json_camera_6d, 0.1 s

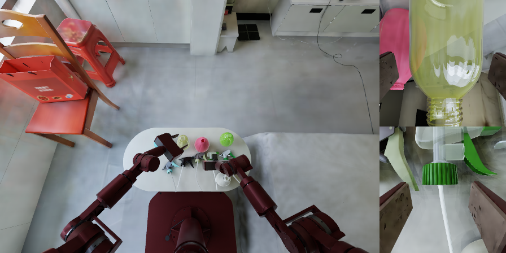R 135 216 913, -7 14 99, 100 -1 7, 44. L -49 83 875, 57 -21 79, -65 -71 28, 74. Base. Head 0 70. Camera 977, 0 -35 -94
{"right": {"position": [0.135, 0.216, 0.913], "rotation": [-0.023, -0.991, 0.135, 0.997, -0.013, 0.074], "gripper": 0.044}, "left": {"position": [-0.049, 0.083, 0.875], "rotation": [-0.504, 0.673, 0.541, -0.646, -0.710, 0.280], "gripper": 0.074}, "base": [0.000, 0.000, 0.000], "head": [0.000, 1.221]}

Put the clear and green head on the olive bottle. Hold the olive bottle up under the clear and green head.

{"right": {"position": [0.134, 0.217, 0.919], "rotation": [-0.023, -0.991, 0.134, 0.997, -0.013, 0.074], "gripper": 0.044}, "left": {"position": [-0.049, 0.082, 0.883], "rotation": [-0.510, 0.670, 0.539, -0.645, -0.713, 0.275], "gripper": 0.074}, "base": [0.000, 0.000, 0.000], "head": [0.000, 1.221]}
